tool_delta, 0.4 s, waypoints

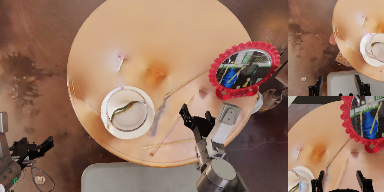R 153 1075 196, -8 65 76, 91 36 -21, 70. L -285 998 102, 18 82 54, 97 -23 2, 69. Camera 1199, 0 98 22, 100 0 0

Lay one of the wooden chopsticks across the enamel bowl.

R458452610468471520500 L500500500500500500501
